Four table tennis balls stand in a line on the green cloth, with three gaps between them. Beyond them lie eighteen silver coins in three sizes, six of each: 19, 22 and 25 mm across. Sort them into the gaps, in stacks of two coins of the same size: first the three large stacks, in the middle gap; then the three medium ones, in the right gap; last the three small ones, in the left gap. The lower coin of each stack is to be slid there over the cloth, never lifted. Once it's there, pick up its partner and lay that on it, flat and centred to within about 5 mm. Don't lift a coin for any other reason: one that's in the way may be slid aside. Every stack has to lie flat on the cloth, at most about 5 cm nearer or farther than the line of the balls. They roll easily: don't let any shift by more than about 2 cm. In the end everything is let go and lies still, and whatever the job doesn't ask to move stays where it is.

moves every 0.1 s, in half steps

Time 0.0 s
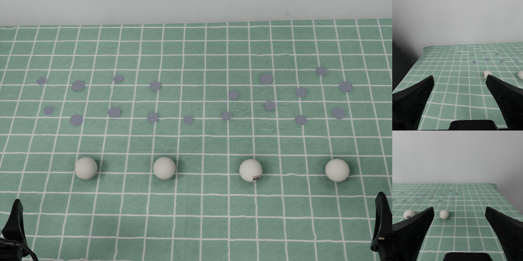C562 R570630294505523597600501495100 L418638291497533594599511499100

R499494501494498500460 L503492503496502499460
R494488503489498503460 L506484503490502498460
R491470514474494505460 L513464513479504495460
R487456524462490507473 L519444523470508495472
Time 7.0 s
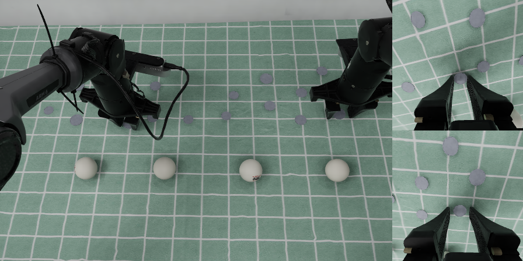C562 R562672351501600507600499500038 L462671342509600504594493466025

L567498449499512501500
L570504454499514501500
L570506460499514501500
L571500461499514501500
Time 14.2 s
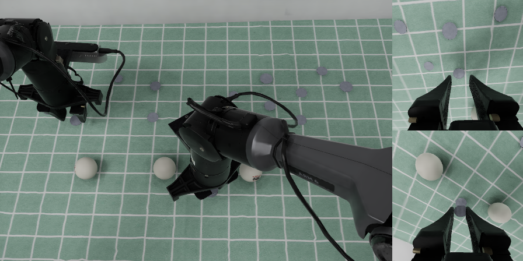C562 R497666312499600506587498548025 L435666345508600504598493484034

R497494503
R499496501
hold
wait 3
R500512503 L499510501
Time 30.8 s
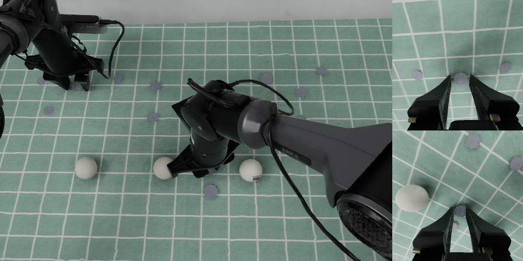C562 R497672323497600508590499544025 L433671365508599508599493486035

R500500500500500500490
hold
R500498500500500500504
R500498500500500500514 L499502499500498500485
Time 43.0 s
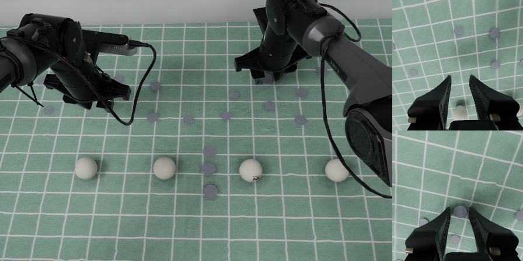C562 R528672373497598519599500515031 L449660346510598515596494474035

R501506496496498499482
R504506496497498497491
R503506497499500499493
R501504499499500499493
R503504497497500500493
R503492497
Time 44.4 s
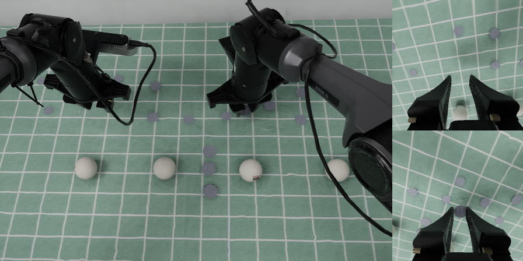C562 R513665348499599511595497531025 L449660346510598515596494474035

R402468402511480509504
R419476422511484509500
R432480438511488509500
R450484465511492509490
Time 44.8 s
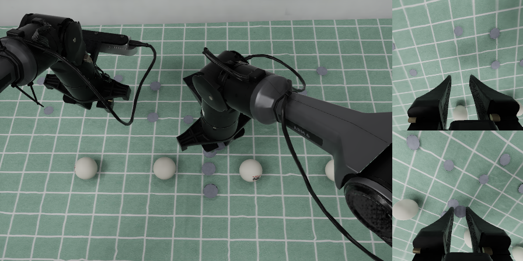C562 R501667332498599512591497541025 L449660346510598515596494474035

R465484487510496510490
R477478502510500510504
R483474508510502510500
R486470511510502510500
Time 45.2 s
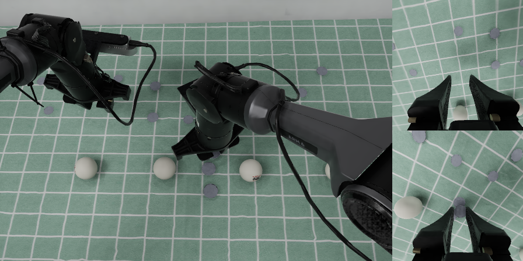C562 R499668330498599512591497541025 L449660346510598515596494474035

R487470513510502510490
R487468513510500510490
R487468513510500510504
R489474511507500507500
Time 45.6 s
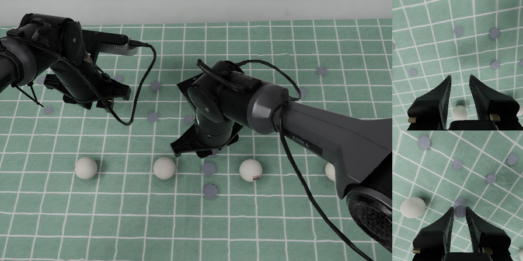C562 R498666331496599515591498541025 L449660346510598515596494474035

R491484506
R496492501501500501490
R497494503
R497496503501500501504
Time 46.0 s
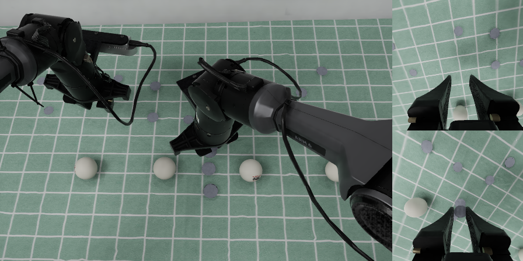C562 R498664331495599516591498541025 L449660346510598515596494474035

R497496503
R497498503501500501490
hold
R499498501500500500504
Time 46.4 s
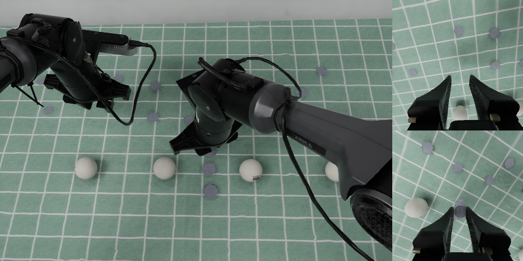C562 R498664331494599516591499541025 L449660346510598515596494474035

hold
hold
R501502499500500500490
R503502497
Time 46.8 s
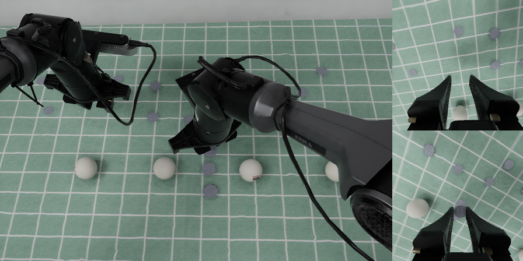C562 R497664332494598517591499541025 L449660346510598515596494474035

R500514500499500499504
R499526504
R499536504
R499546504499500499490
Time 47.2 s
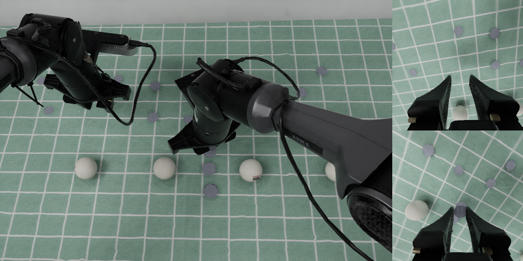C562 R497665332493598517591499541025 L449660346510598515596494474035

R501542501
R504538499499500499504
R506530494
R506524494497500497490
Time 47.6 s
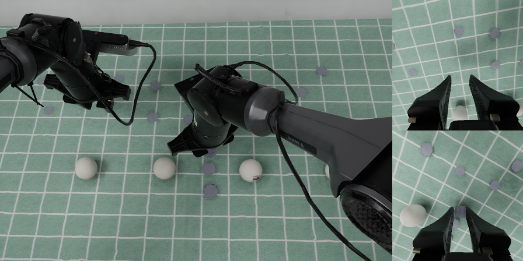C562 R496668333492598518591500541025 L449660346510598515596494474035

R507520496
R507520496497500497504
R506520494
R506520494497500497490
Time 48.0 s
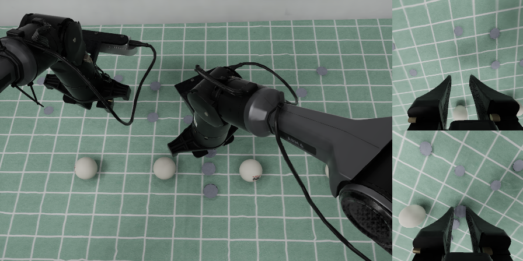C562 R496669333492598518591500541025 L449660346510598515596494474035

R506516494
R506510497497500497504
R503504500
hold
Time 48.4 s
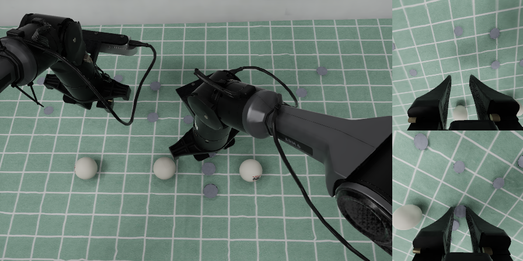C562 R497671332494598516591499541025 L449660346510598515596494474035

R500498500500500500490
hold
R500498500500500500504
R501498501
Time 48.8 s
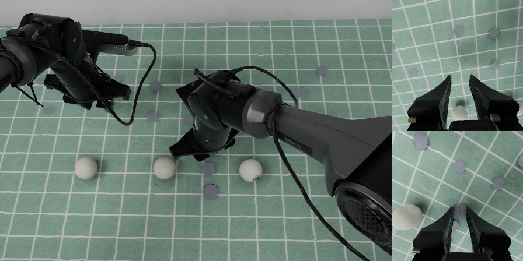C562 R497671332494598516591499541025 L449660346510598515596494474035

R506498503
R504498501500500500514
R504498501500500500512
R504498501500500500506
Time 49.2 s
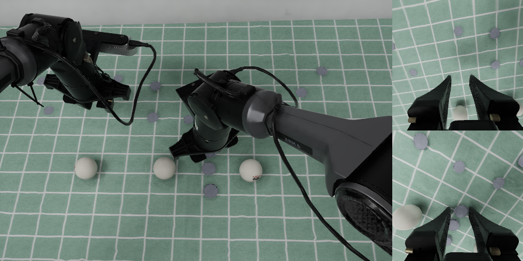C562 R497671332494598516591499541036 L449660346510598515596494474035

R504498501
R504498501
R504498501
R504488501
R504478501
R527460510499506499500
R548444518499510499500
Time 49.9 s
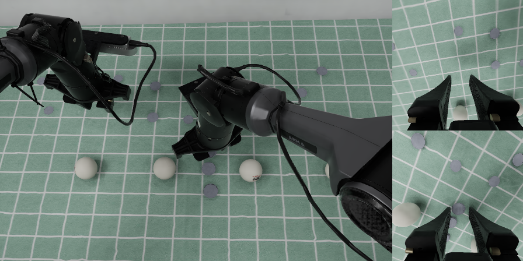C562 R500669332495599515592498540036 L449660346510598515596494474035

R583444534497518500500 L516500499
R610452544494522500500 L533500499500502500500
R628470546492524500500 L569504497501508501500
R638486542490526498500 L602512496500516500500
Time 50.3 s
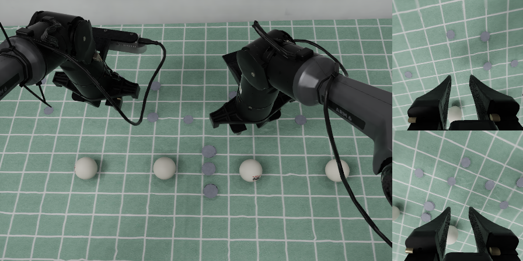C562 R519662341498599514596498528036 L456659346512598516596493472035

R628502534490524498500 L609526492499518501500
R616510530492522500500 L601536492497518503500
R590518524493518501500 L567540494497512503500
R570528518493514501500 L538540496499508504500
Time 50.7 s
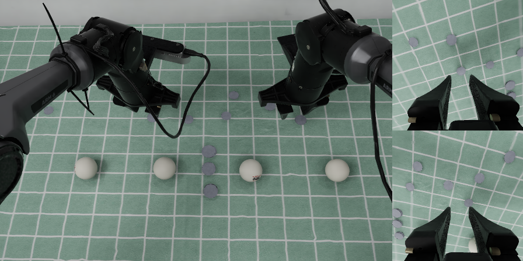C562 R539663348501599511599497516036 L471663345513598513592492462035

R541534508493508501500 L514528497
R518534502493504501500 L504518504
R503528500 L503510506
R497522500 L501510504
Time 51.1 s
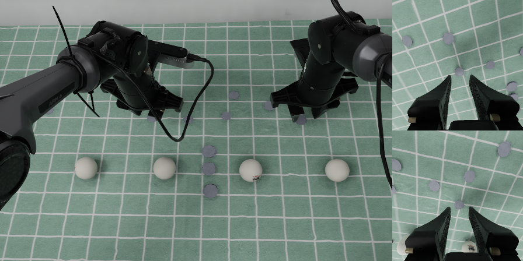C562 R544667348502600507599497513036 L472665344513598512592493462035

R496522501 L503510506
R494524500 L501510504
R496526499 L501508504
R496528499 L501504501
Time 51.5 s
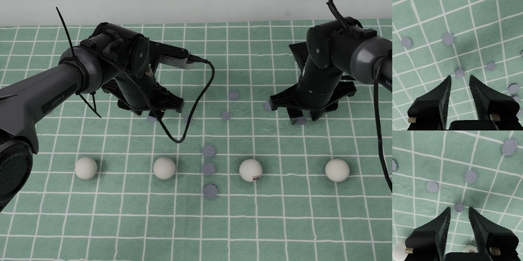C562 R544670348502600507599497514036 L472666345512598513592494462035

R497524500
R497520500
R497514500
R497510500
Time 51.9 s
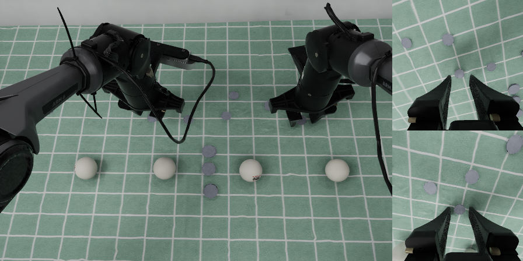C562 R544672348502600507599497514036 L472666345512598513592494462035

R496510499
R496508499
R497508500
R497506500
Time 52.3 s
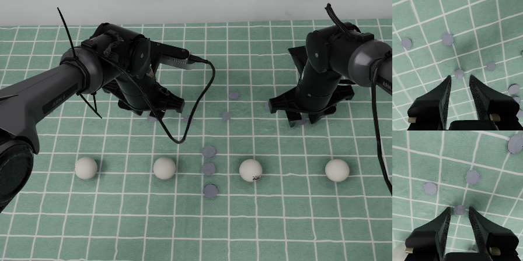C562 R543672348501600507599498513036 L472666345512598513592494462035

R497506500
R499504499
R499504499
R499504499
R497504500
R499504499500500500480 L499510501
R499504499500500500480 L499520504
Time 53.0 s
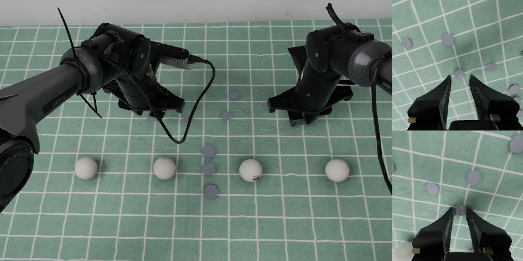C562 R543672348500600507599499512026 L472666345512598513592494462035

R501504499500500500491 L499528504
R504504499499500499495 L499532501
R503504497499500499495 L497528500
R503504497499500499495 L496522499
